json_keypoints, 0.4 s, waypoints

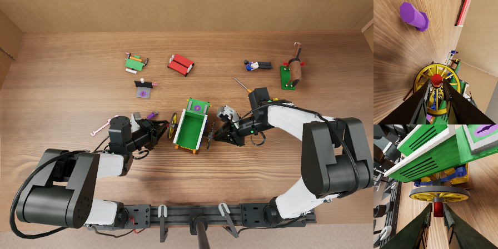R 260 -83 64, -12 80 -59, 83 -24 -50, 23. L 305 105 60, 55 -70 -44, 49 -16 86, 24. Camera 59 26 791, 32 0 -95, -2 -100 0
{"right": {"points": [274.5, -179.7, 134.3, 242.4, -78.2, 74.8, 278.3, -88.6, 53.4]}, "left": {"points": [238.7, 189.3, 113.6, 316.1, 101.3, 79.3, 294.3, 108.3, 41.1]}}

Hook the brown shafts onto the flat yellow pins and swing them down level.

{"right": {"points": [275.4, -179.2, 134.3, 233.7, -75.7, 79.4, 288.2, -91.7, 46.8]}, "left": {"points": [239.8, 189.6, 113.9, 323.2, 100.4, 89.9, 291.4, 110.3, 33.0]}}
